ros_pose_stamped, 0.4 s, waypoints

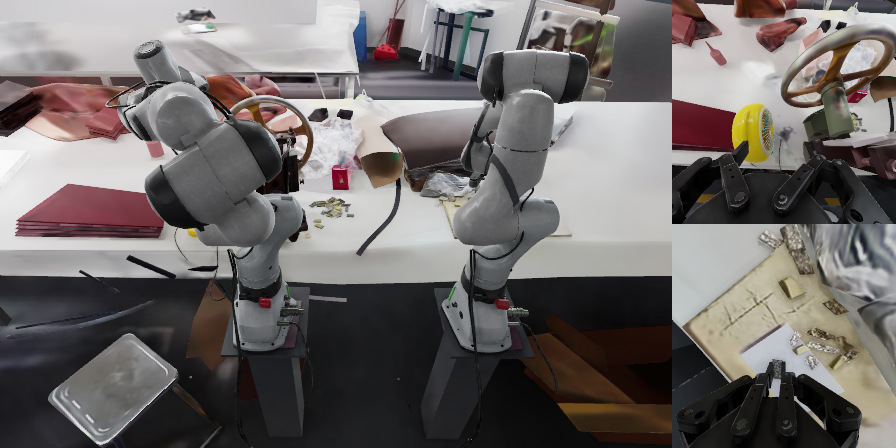R 393 -466 28, -1 -1 -100, 84 -55 0, 15. L 347 513 368, 45 -3 -89, 1 -100 4, 88. Camera -724 101 966, 75 0 -66, 0 -100 0
right_pose: {position: {x: 0.3932, y: -0.4657, z: 0.0282}, orientation: {x: 0.879, y: 0.476, z: -0.009, w: 0.003}}
right_gripper: {position: 0.0154}
left_pose: {position: {x: 0.3465, y: 0.5134, z: 0.3677}, orientation: {x: 0.973, y: 0.009, z: 0.231, w: 0.016}}
left_gripper: {position: 0.0878}

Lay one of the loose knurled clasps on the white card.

right_pose: {position: {x: 0.3945, y: -0.4633, z: 0.0254}, orientation: {x: 0.883, y: 0.470, z: -0.001, w: -0.001}}
right_gripper: {position: 0.0000}
